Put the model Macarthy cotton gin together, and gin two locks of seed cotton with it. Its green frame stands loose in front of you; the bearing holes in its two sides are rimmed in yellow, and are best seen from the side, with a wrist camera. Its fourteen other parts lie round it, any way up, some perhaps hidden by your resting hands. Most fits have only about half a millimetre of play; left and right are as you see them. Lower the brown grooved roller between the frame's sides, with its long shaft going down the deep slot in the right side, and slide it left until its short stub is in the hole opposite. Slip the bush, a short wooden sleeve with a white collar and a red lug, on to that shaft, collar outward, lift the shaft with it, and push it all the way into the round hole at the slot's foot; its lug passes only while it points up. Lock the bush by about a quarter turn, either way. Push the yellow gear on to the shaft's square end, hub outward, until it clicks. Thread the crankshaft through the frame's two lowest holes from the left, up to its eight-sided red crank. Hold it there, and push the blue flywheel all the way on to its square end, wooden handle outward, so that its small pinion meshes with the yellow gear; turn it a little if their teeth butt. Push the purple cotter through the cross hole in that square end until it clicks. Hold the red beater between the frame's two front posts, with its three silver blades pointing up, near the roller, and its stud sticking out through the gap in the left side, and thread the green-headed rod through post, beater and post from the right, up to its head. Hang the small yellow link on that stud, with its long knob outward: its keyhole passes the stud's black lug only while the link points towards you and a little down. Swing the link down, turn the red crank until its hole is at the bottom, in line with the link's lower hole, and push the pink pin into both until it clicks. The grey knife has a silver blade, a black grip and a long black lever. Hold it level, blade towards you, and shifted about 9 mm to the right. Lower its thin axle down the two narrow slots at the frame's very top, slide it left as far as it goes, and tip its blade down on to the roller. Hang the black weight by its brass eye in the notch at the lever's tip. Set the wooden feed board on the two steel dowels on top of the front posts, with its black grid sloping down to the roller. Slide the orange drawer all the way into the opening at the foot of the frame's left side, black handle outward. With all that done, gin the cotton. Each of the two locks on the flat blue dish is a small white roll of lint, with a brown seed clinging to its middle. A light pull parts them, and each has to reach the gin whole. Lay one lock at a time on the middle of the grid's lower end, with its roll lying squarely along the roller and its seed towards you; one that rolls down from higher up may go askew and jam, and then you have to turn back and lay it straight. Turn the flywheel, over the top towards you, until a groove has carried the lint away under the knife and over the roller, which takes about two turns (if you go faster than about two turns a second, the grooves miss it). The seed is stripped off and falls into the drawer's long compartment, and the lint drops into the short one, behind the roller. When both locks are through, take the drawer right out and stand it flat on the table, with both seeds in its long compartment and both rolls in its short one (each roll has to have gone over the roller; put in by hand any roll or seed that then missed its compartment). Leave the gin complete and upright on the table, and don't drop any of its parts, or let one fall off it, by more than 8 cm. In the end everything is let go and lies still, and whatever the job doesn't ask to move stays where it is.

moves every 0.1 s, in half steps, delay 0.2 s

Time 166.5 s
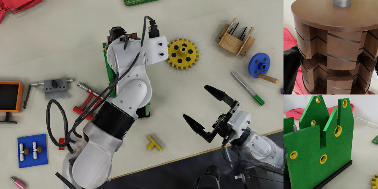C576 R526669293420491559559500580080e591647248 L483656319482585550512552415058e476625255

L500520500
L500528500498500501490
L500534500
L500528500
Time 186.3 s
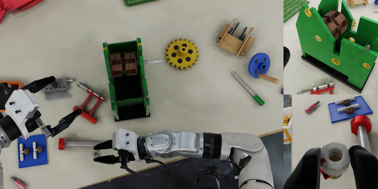C576 R468692263403521488493524597025e558675264 L456655292571533562566501425081e436639219

R550474506486506513490
R559476506487506511490
R576474509485508510490
R553476503489506509490e546486470
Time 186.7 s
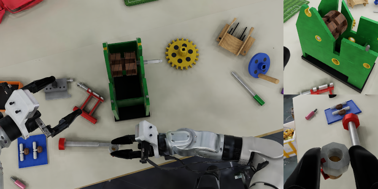C576 R479689266401514492497533594025e569673260 L456655292571533562566501425081e436639219

R554476507487506509490e544482469
R562478509483508508490
R577480514480510505490
R554480509484508506490
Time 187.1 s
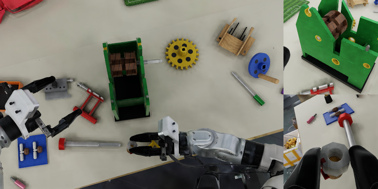C576 R491686268401510497501541591025e578669255 L456655292571533562566501425081e436639219

R548480520479510509490
R553484534472516511490
R551492533475516507490
R548490543474520511490
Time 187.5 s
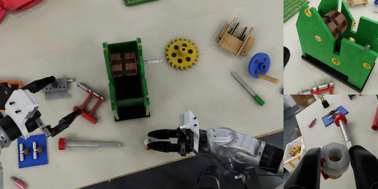C576 R503683272400507503506553585025e586662251 L456655292571533562566501425081e436639219

R550490552471524515490
R553492561468528518490
R553490563469530522490
R549490562472530525490
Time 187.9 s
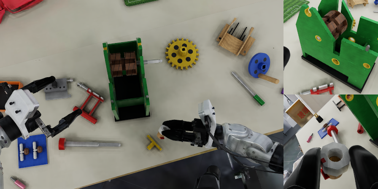C576 R511681280401500515511567573025e588659248 L456655292571533562566501425081e436639219

R549492562471530527490e502524478
R544494563475530530490e497538474
R543496560477528531490
R538494563482528528490
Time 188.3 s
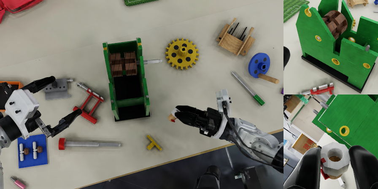C576 R517679289406488531511579561025e588661246 L456655292571533562566501425081e436639219

R534500562479530529490
R529504567480532527490
R524508567480532526490
R515510573483532524490
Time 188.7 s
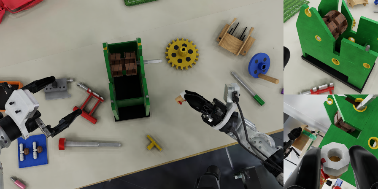C576 R523678302419473552502588548025e583673242 L456655292571533562566501425081e436639219

R504514574481532524490
R492518571480532519490
R489518561482528513490
R486518548485522508490
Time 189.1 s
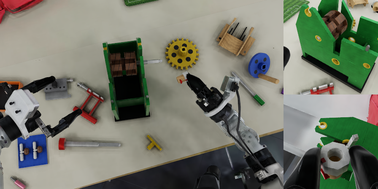C576 R523678315436468570495592538025e574682242 L456655292571533562566501425081e436639219

R489516530488514505490e452524501
R486516521489510503490e454522495
R485512516492506500490
R485508516494506498490
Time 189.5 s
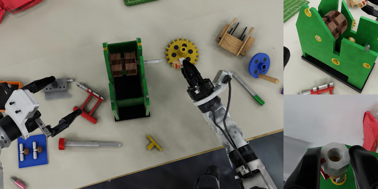C576 R521680321447469579492595532025e566686244 L456655292571533562566501425081e436639219

R482510512494504498490
R483510510494504498490e465510498
R483508510496502499490e461510497
R484506504496500499490
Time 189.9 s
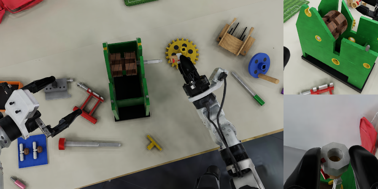C576 R520681325452472583492596528025e560688244 L456655292571533562566501425081e436639219

R485504500
R479504494
R477500491503494497490
R480500490503494497490e488502497
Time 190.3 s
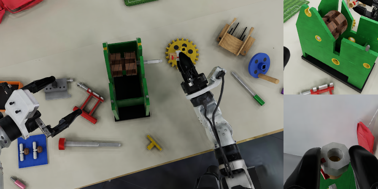C576 R519681327454474585492596525025e555689244 L456655292571533562566501425081e436639219

R482500491503494497490e488504497
R486500492
R485500494501496496490
R481500493
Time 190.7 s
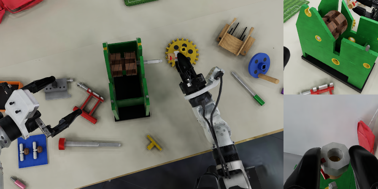C576 R519681327454473585492596526025e554689244 L456655292571533562566501425081e436639219

R485500494
R491500495
R497500497
hold
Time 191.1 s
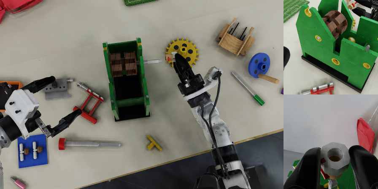C576 R517681326452474584493596526025e554689244 L456655292571533562566501425081e436639219

hold
hold
hold
hold
